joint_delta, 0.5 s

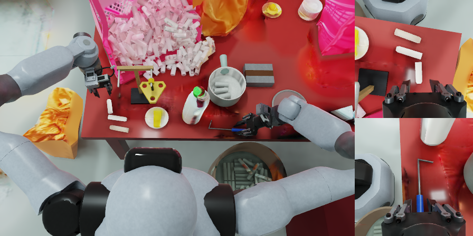R joints 43 20 -115 94 42 5 -45, 365 -299 13, 4 52 -85, 100 -8 0, 33. L joints 132 43 -81 -90 4 -39 58, 476 256 115, -6 -1 -100, -19 98 0, 42. Camera -39 -33 1208, 36 -1 -93, 0 -100 1

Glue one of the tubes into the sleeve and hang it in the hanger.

R507495503504500497491467 L500500500500500500500499
